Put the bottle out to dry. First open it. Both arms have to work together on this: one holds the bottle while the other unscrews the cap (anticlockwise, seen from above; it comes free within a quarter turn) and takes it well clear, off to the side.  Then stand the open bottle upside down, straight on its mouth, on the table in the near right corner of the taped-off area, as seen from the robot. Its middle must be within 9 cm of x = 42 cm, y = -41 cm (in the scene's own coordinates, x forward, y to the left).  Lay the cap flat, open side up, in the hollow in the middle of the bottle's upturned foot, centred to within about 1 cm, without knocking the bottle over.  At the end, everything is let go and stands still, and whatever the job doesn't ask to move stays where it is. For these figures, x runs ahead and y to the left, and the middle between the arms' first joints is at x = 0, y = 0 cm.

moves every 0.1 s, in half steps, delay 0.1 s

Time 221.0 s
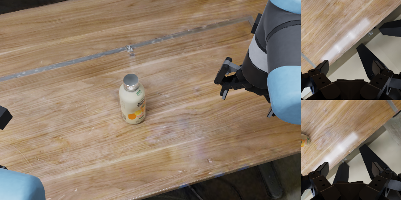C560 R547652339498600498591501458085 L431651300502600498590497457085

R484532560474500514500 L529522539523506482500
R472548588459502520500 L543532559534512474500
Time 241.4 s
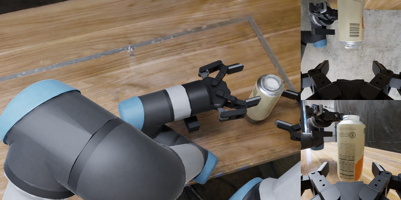C560 R582700365406498534534498594085 L559669364595500531469500595085

hold
hold
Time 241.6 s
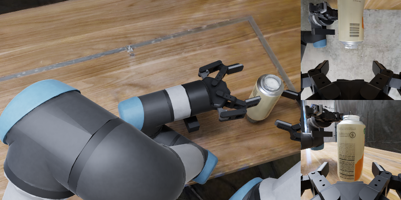C560 R582700365406498534534498594085 L559669364595500531469500595085

hold
hold
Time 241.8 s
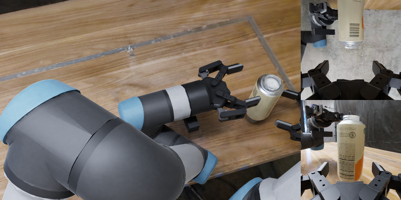C560 R582700365406498534534498594085 L559669364595500531469500595085

hold
hold
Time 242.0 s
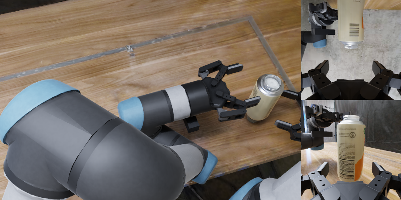C560 R582700365406498534534498594085 L559669364595500531469500595085

hold
hold
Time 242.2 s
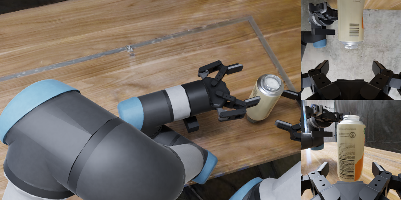C560 R582700365406498534534498594085 L559669364595500531469500595085

hold
hold
